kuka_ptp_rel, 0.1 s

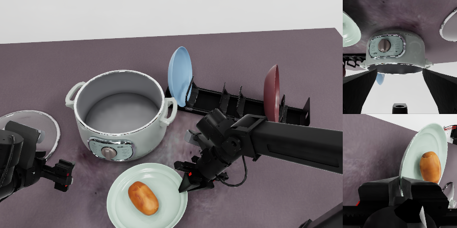R joints 35 81 49 -38 -33 34, 172 -64 77, -15 61 -78, -10 77 62, 4. L joints -34 35 43 -47 -8 -5, 207 218 184, 68 -31 -66, 41 91 -1, 77. Camera -165 -5 753, 65 -5 -76, -7 -100 1

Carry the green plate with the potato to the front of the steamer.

R: PTP_REL {A1 2.08, A2 1.74, A3 0.59, A4 2.31, A5 1.26, A6 2.19}
R: GRIP(0.0)
L: GRIP(77.8)
